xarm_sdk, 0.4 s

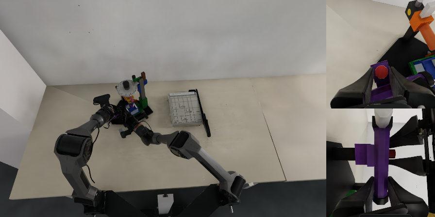R 435 204 64, 74 67 1, -1 0 100, 22. L 437 263 77, 56 15 -81, 27 -96 0, 27. Camera -130 5 992, 53 -3 -85, -6 -100 0
right.set_servo_cartesian([435.5, 204.3, 63.8, 89.6, 0.1, 131.8])
right.set_gripper_position(187)
left.set_servo_cartesian([437.4, 262.9, 77.3, 179.9, -35.5, 15.6])
left.set_gripper_position(228)

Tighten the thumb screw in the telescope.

right.set_servo_cartesian([435.4, 204.1, 63.8, 89.5, 0.1, 131.9])
right.set_gripper_position(0)
left.set_servo_cartesian([438.7, 263.7, 83.3, 179.8, -36.6, 22.4])
left.set_gripper_position(169)
